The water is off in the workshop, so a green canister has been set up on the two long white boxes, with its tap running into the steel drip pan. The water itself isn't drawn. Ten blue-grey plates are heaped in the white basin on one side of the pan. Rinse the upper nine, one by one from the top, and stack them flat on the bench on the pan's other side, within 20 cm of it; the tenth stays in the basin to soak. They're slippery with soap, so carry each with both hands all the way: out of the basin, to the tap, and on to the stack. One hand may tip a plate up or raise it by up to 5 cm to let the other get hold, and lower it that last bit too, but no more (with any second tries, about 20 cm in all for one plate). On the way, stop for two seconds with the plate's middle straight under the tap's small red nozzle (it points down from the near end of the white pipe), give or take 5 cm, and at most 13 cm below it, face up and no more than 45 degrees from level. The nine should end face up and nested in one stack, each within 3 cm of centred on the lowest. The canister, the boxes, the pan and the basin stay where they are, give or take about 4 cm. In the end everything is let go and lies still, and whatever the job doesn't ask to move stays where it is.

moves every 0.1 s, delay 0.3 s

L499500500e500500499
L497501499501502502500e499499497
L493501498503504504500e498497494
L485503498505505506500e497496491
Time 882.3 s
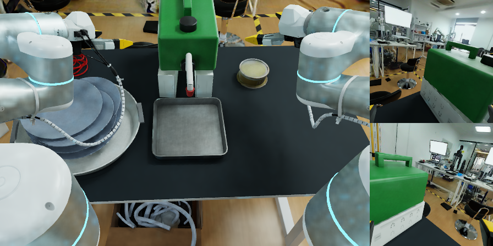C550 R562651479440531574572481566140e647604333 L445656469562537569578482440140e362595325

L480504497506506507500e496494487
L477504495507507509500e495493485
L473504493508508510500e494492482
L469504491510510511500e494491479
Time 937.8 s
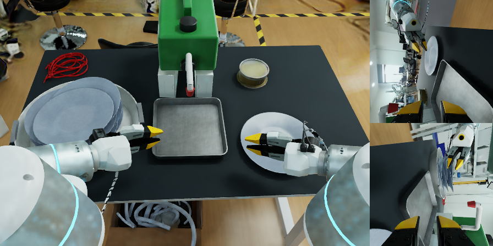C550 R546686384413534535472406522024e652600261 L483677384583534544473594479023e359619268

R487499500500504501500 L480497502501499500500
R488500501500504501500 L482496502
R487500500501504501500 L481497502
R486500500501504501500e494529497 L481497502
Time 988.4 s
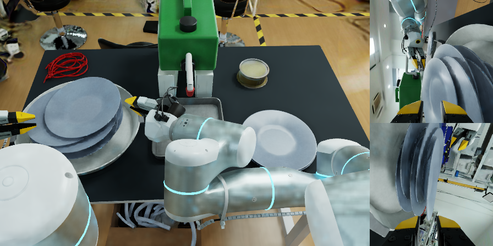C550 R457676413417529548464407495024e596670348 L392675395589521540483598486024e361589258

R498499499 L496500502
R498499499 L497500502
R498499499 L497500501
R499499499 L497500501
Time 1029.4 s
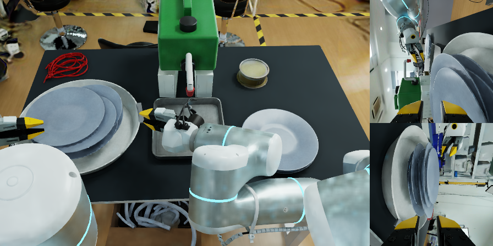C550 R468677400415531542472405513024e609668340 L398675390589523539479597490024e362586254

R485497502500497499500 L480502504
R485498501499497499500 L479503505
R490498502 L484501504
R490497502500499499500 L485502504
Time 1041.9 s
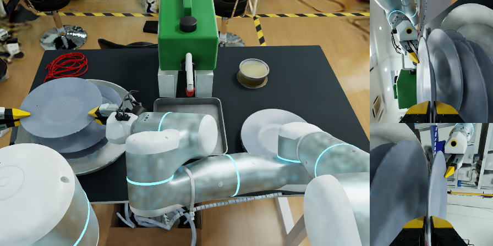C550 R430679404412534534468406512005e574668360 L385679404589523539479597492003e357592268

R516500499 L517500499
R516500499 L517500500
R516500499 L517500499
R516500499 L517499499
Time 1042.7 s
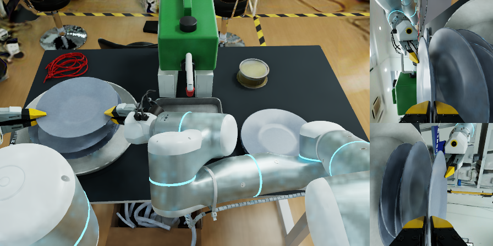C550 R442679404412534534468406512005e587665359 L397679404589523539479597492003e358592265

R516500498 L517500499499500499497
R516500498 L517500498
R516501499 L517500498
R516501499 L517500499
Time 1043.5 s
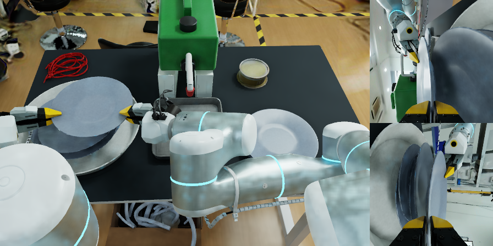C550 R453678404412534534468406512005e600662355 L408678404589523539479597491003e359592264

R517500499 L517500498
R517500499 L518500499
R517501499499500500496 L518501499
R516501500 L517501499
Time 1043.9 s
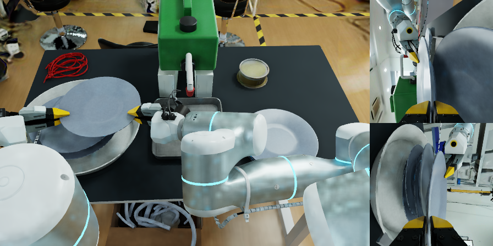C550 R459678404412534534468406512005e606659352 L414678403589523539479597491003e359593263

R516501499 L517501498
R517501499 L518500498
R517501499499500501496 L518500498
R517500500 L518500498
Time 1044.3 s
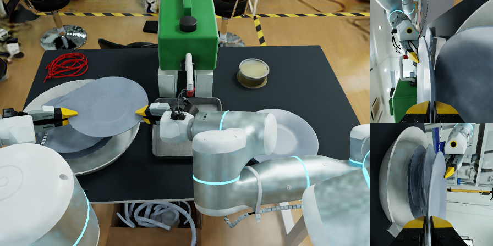C550 R465678404412534533468406512005e613656349 L420678403589523540479597491003e359594263

R518501500 L518500498500499499497
R518501500 L519500498
R517501500500500500496 L519500498
R517500500 L518500498
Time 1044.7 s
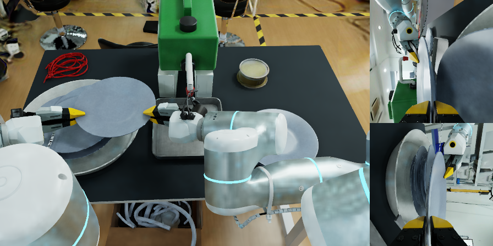C550 R471678404412534533469406512005e620653345 L426678403589523540479597491003e359595263

R518500501 L519500498
R518501501500500501497 L519500498
R518501501 L519500498
R519501501 L520500498499500500497
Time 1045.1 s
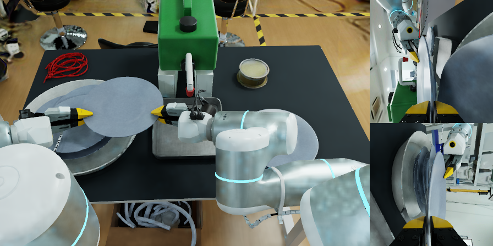C550 R477677404411533532469406512005e627649341 L432678403588523541479597491003e359596262

R519501501 L520500498
R519501501 L520500498e500511500
R519501502500500500497 L520500498e500512500
R513500502 L513499499
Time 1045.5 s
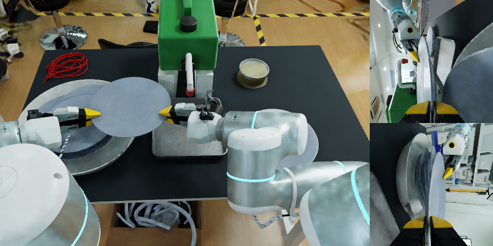C550 R482677404411532532470405512004e633645335 L438677403588523541479597490003e359598262

R513500502 L513499499501500499497
R515501502 L515500499
R518501502500500500497 L519500498
R518501501 L519500498500500500497
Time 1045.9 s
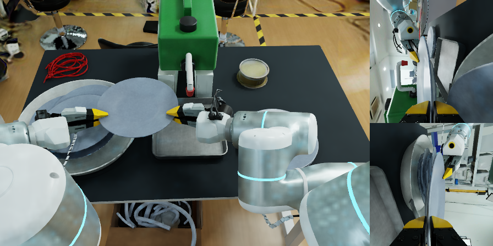C550 R488677404410532531470405511004e638640330 L443678403588523541479597490003e358601262

R519502502 L520499498
R519501502 L520499497
R519501502500500500497 L520500497500500500497
R520502502 L521500498
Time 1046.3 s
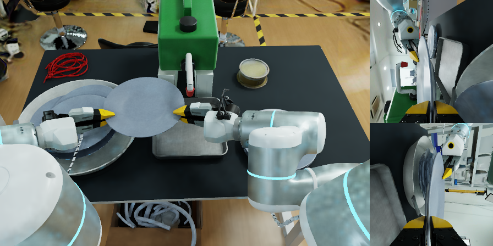C550 R493677404410531530471405510004e643635326 L448677403588523542480597490003e358604263

R514502502 L515500498
R513502502 L514500498
R516502502 L516500498500500499497
R519502502 L520501498
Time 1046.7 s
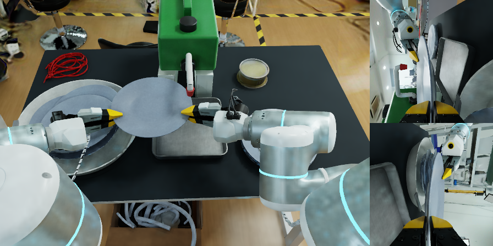C550 R499677404410531530471405510004e647629320 L454677402587523543479597490003e358607264

R520503502499500500498 L521501498
R519503502 L520500498
R520503503e507488481 L521500498500500500497
R520503503e506490481 L521500497
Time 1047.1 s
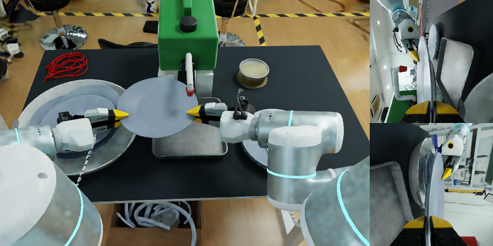C550 R503677404409530529471405510004e650625316 L458678402587523544480597489003e358610266

R521505502 L522500497
R516504502 L517500497
R516503503 L517499498
R517504503 L518500497
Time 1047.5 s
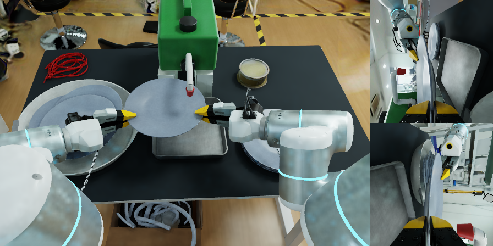C550 R509677404409530528472405510003e652620310 L464678402586523545480597489003e358614268

R518504503 L519500497
R517504504500500499498 L518500497
R516503504 L517500498
R516503504e502494488 L517499498
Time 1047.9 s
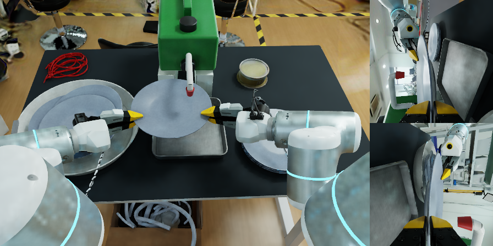C550 R513677404409530528472405510003e654616306 L469679402586523545480597489003e358618271

R514503503e502497488 L515499498
R514504503 L514499497
R512504502 L513500497500500500497
R512503503 L513499497
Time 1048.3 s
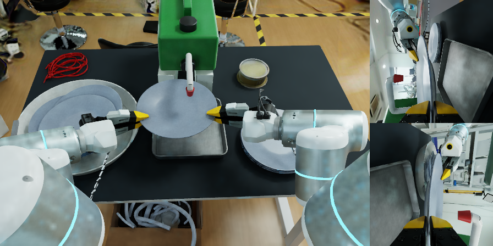C550 R518678404409530528471405510003e655613302 L473679402586523545480597489003e358621273

R511503503 L512499497
R510502503 L511499498
R510502503 L511499498
R509502503 L510498498
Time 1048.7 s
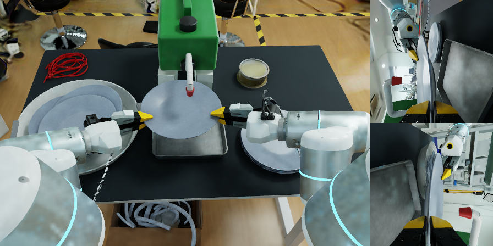C550 R520678404409530528471405510003e655612300 L475679402586524545479597489003e359623275

R509502503 L510498497
R508502503 L509499497
R509502503 L509499498
R509502503 L510498498
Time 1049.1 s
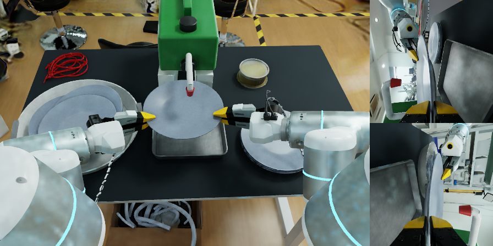C550 R522679404409530528471405510003e656610298 L477680402586524545479597489003e359625276

R509502503 L510498498e502509501
R509502503 L510499497e502509501
R508502502 L509500497
R508502502 L509500497
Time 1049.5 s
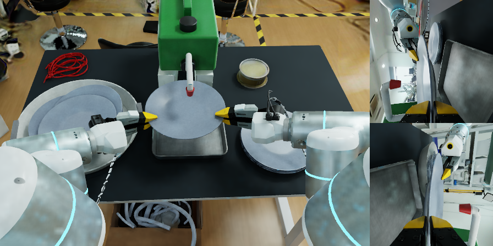C550 R524679404409530528471405510003e656609297 L479680402586524545479597488003e359627277

R508502502 L509499498
R507502502 L508499498
R505501502 L506498498
R504501503 L505498498
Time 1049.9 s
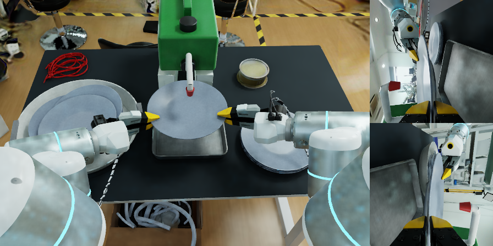C550 R525679404409530528471405510004e656608296 L481680402586523545480597488003e360629278

R504501503 L505498498
R504501502 L505498498
R504501502 L505498498
R504501502 L504498498
R504501502 L504498498
R503501502 L504498498
R503501502 L503498498
R503501502 L503498498
R503501502 L503498498
R503501502 L503498498
R503501502 L503498498
R503501502 L503499498
R503501502 L503499498
R503501502 L503498498
R503501502 L503498498
R503501502 L503498498
R503501502 L503498498
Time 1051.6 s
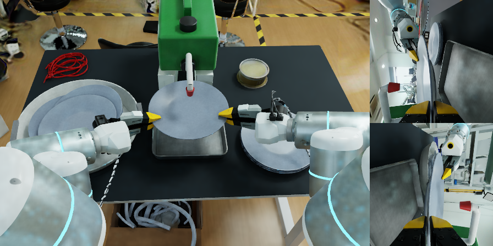C550 R526679404409531528471405510004e656608295 L481680402586524545479597489003e360629278

R503501502 L503498498
R503501502 L503498498
R503500502 L503498498
R503500502 L503498499
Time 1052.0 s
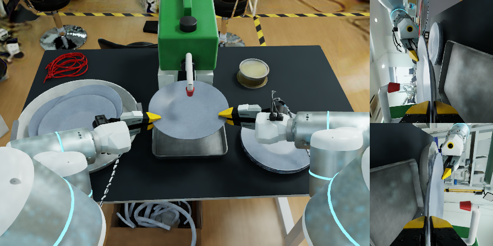C550 R526679404409531528471405510004e656608295 L481680402586524545479597489003e360629278

R503501502 L503498499
R503501502 L503498499
R503500502 L503498499
R503500502 L503499499
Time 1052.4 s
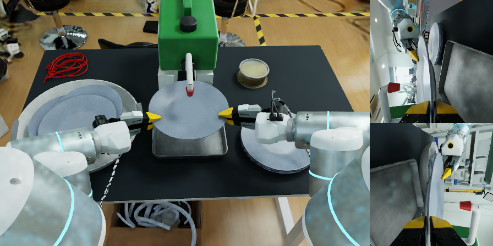C550 R526679404409531528471405510004e656608295 L481680402586524545479597489003e360629278

R503501502 L503499499
R503501502 L502498499
R502501502 L502499499
R503501502 L502499499
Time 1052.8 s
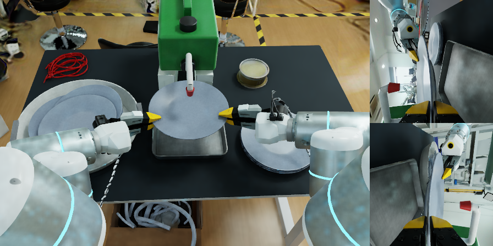C550 R526679404409531528471405510004e656608295 L481680402586524545479597489003e360629279

R503501502 L502499499
R503501502 L502499499
R503501502 L502499499
R502501502 L502499499
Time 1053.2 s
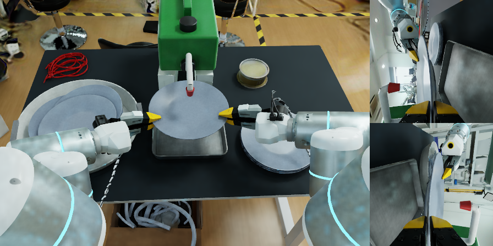C550 R526679404409531528471405510004e656608295 L482680402586524545479597489003e360629279

R502501502 L502499499
R508502501 L508500498
R514503501 L514501497
R518504500 L518502496
R518503500 L518502496
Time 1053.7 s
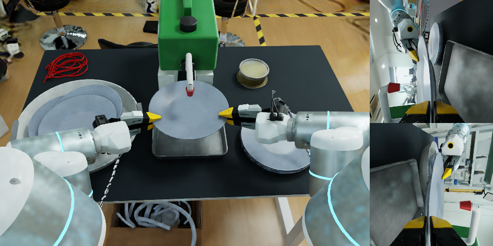C550 R527679404409531528471405510004e656607295 L482680402586524545479597489003e360630279

R518504500 L518502496
R518504500 L518502496
R518504500 L518502496
R519504500500500500498 L519502496e507519508
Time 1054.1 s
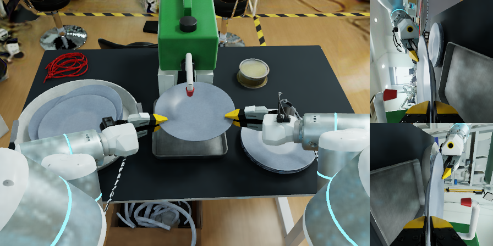C550 R532680403409531528471405510004e656604291 L487681401586523545479597489003e361634282

R514503501 L514501497500500499497e506515506
R514503501 L513505497
R514502499 L514503497
R517503499501500500498 L516503497
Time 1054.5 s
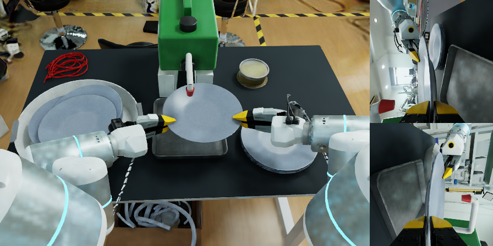C550 R538682403409530528471405510004e656601287 L493682400586523545480597489004e363640285

R516503499 L516503497500500501497
R517504499500500500498 L516504497
R517504499 L517504497
R517504499500499500498 L517504497500499500497
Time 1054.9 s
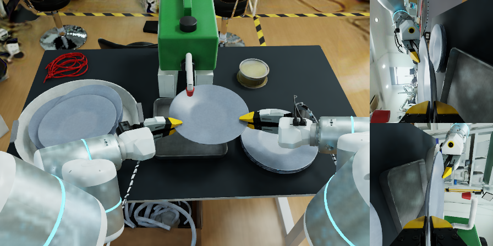C550 R543683403409530527472405509004e656599285 L498683399586523546480597489004e366645288

R517504499 L517505497
R517505499 L516505497
R516504499 L515505498499500501497
R516504498500500501498 L516505497
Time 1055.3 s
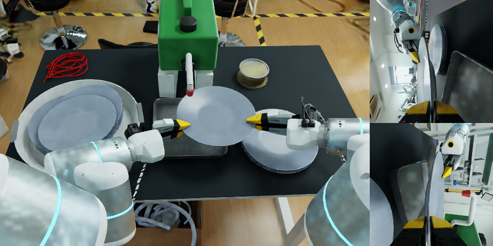C550 R549684402408529526472404509004e656597282 L504684398585523547480597489004e369651293

R517504499 L517504497
R517505499 L516505497
R517504499500499500498 L516505497500499501497
R517504499 L517505497
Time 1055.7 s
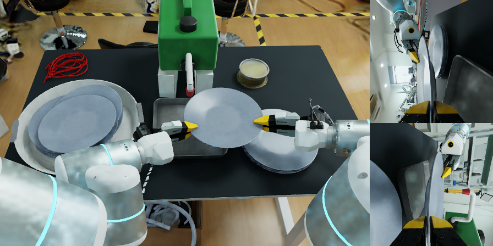C550 R554685402408528526473404508003e656595281 L510685397585524547479597488003e373657298

R517504499 L517505497
R510503499 L510504498
R510503499 L510504498
R513503498500500501498 L512504498499500501497
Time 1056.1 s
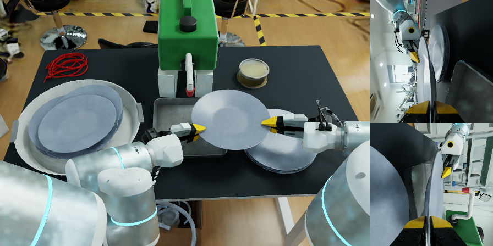C550 R560686401407528525474404508003e656593279 L516686397584524548479597488003e378663302

R516503498 L516505497
R517504498499500500498 L517505497499500501497
R517504499 L516506497
R516504499499499500498 L516505498499499500497
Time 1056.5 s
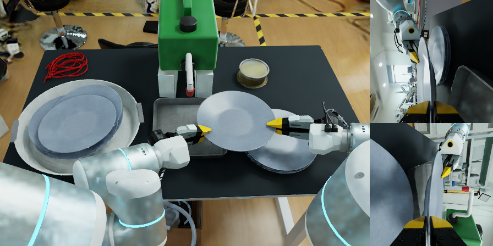C550 R564687401407527525474404508003e656592279 L520687396584525548478597487003e382666305

R516504498 L515506498
R516504498 L515506498
R515504498 L514506498499500501497e514508515
R516504498499500500498 L515506498e515507517
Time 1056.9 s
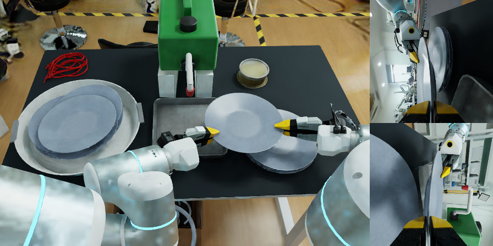C550 R570688400407526524475404508003e655591278 L526688395584526549479597486003e388671310

R516504498 L516505498499500501497
R516504498498500500498 L516506498
R516503498 L515505498498500501497
R516504498 L515506498
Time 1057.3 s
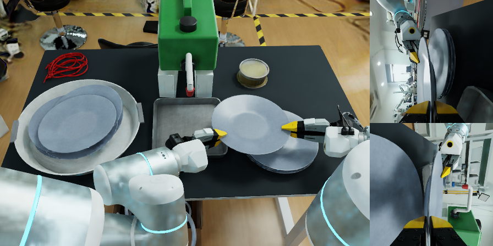C550 R576689400406526523475404509003e655590278 L532689394583526549479596485003e393675314

R516503499498500500498 L515505499
R516504498e500493505 L515506498498499501497
R511503499 L510505499
R511503499 L510505499
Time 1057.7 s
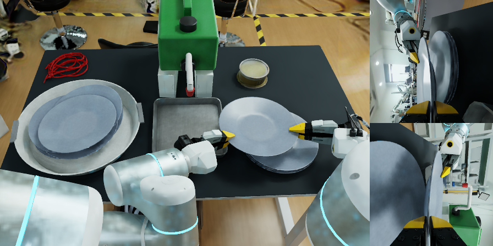C550 R582690399406526523475404511003e655589278 L538690393583527548478596483003e399678319

R512503498499499499498 L511506500
R513503498 L512507499
R512503499 L511506500499500500497
R511504498 L509506500
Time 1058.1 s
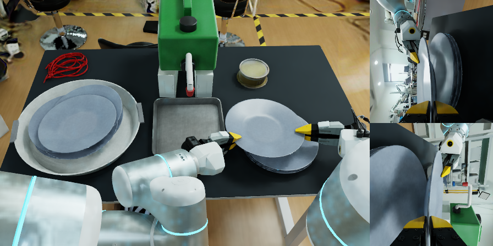C550 R587691398406527522475404512003e655587279 L543691392583528548478596481003e405680321

R510503498499500500498 L508505500
R509503499 L507505500
R508503499 L507505501
R507502499 L506505501499499501497
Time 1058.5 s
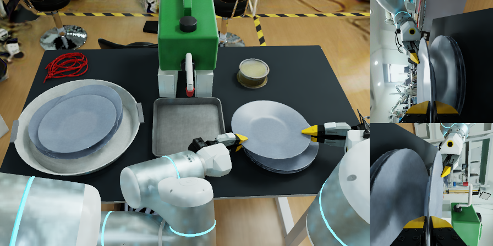C550 R592692398406527521475404512003e655586280 L547692391583528548479596481003e409683322

R506502499 L505505501
R505502499499500500498 L504504501
R505502499 L504505501
R504502499 L503504501
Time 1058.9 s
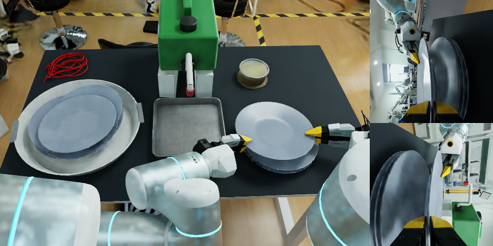C550 R595693397406527521475404513003e655586280 L550692391583528548479596480003e413684323

R504501499 L503504501
R504501499 L502504501
R503501499 L502504502
R503502499 L502504502499500501497
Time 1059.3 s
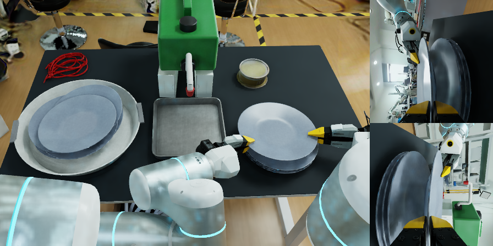C550 R597693397406527521475404513003e655586280 L552693391583528548479596480003e415685324

R503502499 L502504502
R503501500 L502503502
R504501500 L502504501
R504502499 L503505501
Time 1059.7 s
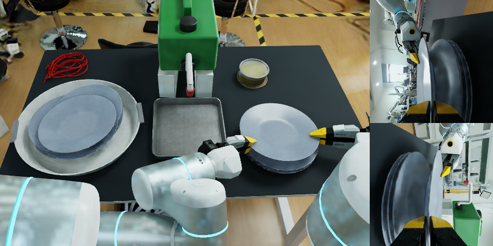C550 R598694397406528521475404514003e655586280 L554693390583529547479595479003e416685324

R504502499 L503505501
R503502499 L502505501
L500504501
L498504502
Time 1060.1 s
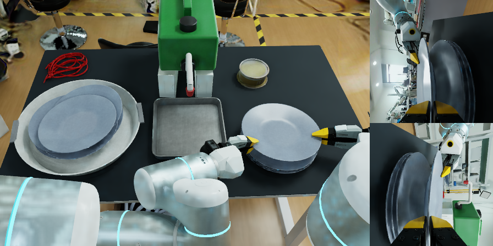C550 R600694397406528521475404514003e655586280 L555693390584529547479595479003e418686325

L498504502
L498503502
L498503502
L498503502
L498503502
L498503502
L498503502
L498503501
L499502501
L499502501
L499502501
L499502501
L499502501
L499501501
hold
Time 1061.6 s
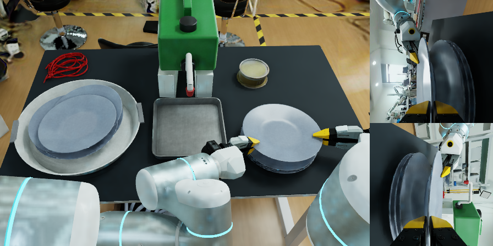C550 R600695396406528521475404514003e655586281 L556694390583529547478595479003e419686326

hold
R499502500497499492522 L499503500496500507521
R499504500495499484522 L499505500491501514521
R500499502496498481516 L506492501493504516515
R498499501496498481500 L506491501494505517500
R497500500495498481500 L504492501494504517500
R496499499495497481500 L502492501493503517500
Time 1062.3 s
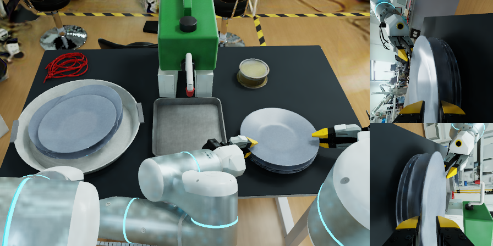C550 R601697396411542519461410518023e654579282 L554698390578545544467589468021e425681338

R500499498495497482500 L497492500493503517500
R503499497495497482500 L492492499493503517500
R508497496497498489500 L489491499497502509500
R509496496499499496500 L489490499
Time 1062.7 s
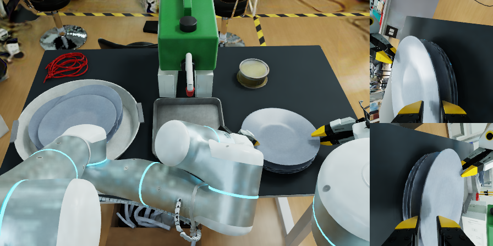C550 R602697396426566514437425522024e650564287 L555699389566568533446573459022e438669360

R514496497 L486496493
R518495498 L486496492
R521495499 L486495492
R519495499 L486496492
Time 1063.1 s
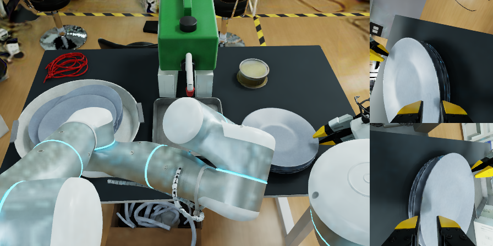C550 R604697394435575509428435523024e646554291 L551696388558576529437565457024e442662366

R516496499 L489497493
R506494500501501502500 L488498495502499496500
R497493500502502507500 L486498498504499492500
R492492501503502509500 L484503494503500492500
